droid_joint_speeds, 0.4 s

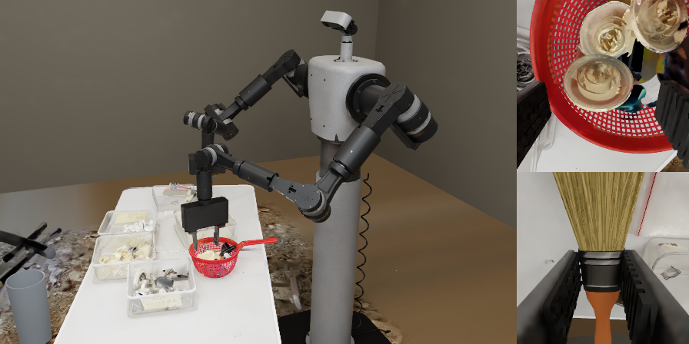R joints -42 79 42 -88 33 124 -35, 470 -232 124, -2 -25 -97, 99 -15 2, 23. L joints -134 -84 145 -78 -38 101 29, 596 238 116, 1 1 -100, -99 -14 -1, 64. Camera 944 1676 893, -32 -88 -34, -94 34 0

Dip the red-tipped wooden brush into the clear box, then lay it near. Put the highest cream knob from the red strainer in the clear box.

[0.00, 0.00, 0.00, 0.00, 0.00, 0.00, 0.00, 1.00, 0.03, -0.01, -0.04, -0.01, 0.03, 0.01, 0.08, 0.20]
